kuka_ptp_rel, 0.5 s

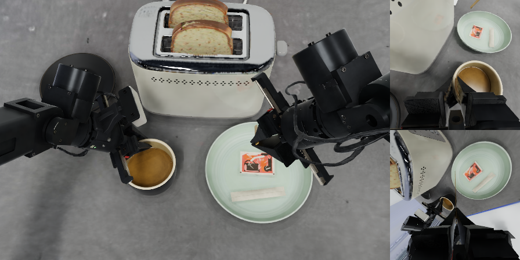R joints 33 79 66 -50 -17 85, 246 -78 176, 19 49 -85, -69 -55 -46, 1. L joints -21 92 47 -17 28 43, 297 109 54, 21 -58 -79, -93 -36 1, 10. Camera -4 1 703, 45 2 -89, 2 -100 -1

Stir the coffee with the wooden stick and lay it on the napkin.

R: PTP_REL {A1 -7.51, A2 -3.60, A3 -8.78, A4 4.66, A5 6.72, A6 -22.84}
R: GRIP(0.0)
L: GRIP(0.0)
